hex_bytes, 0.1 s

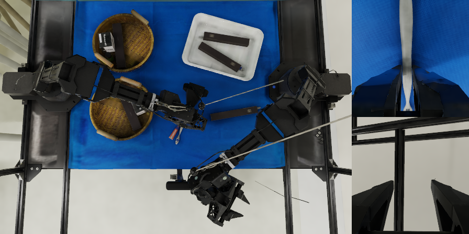R 221 822 -200, 76 49 -43, 49 0 87, 38. L 37 946 99, 0 100 0, 95 0 -33, 9. Camera 958, 1 99 12, 100 -1 0

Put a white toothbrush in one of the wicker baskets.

8008008008008008007227FE7F474C80E7FF800FFF
